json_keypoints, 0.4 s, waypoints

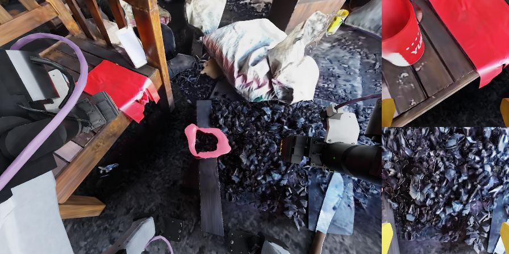R 269 -234 319, 47 -1 -88, -2 -100 0, 93. L 252 331 415, 55 48 -68, 65 -76 -2, 93. Camera 102 21 700, 45 14 -88, 16 -98 -7
{"right": {"points": [212.9, -232.5, 425.4, 270.2, -177.3, 319.3, 267.7, -290.3, 319.3]}, "left": {"points": [186.1, 273.0, 496.0, 288.9, 288.0, 413.6, 216.0, 374.3, 415.7]}}

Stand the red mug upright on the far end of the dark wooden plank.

{"left": {"points": [185.3, 304.8, 512.0, 290.3, 340.4, 439.2, 205.0, 414.5, 440.1]}}
